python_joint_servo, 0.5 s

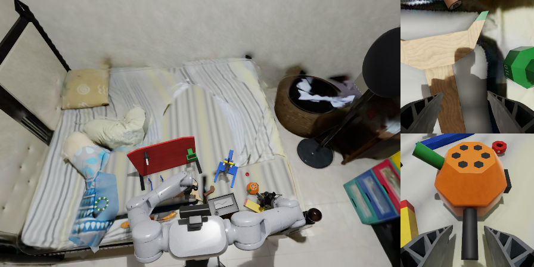R joints -62 -26 -17 -49 82 -35 27, 281 -457 37, 57 35 -74, 53 -85 0, 34. L joints 49 -65 -13 -81 22 49 -67, 332 58 88, -4 -2 -100, -100 8 4, 48. Camera -106 -20 1524, 55 -4 -84, -10 -99 -2
right.servo_j([-1.084, -0.450, -0.297, -0.848, 1.422, -0.613, 0.477])
right.gripper.move(0.034)
left.servo_j([0.862, -1.135, -0.231, -1.422, 0.385, 0.855, -1.169])
left.gripper.move(0.048)

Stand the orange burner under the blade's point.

right.servo_j([-1.090, -0.469, -0.293, -0.814, 1.431, -0.616, 0.498])
right.gripper.move(0.000)
left.servo_j([0.865, -1.240, -0.256, -1.275, 0.447, 0.926, -1.161])
left.gripper.move(0.068)
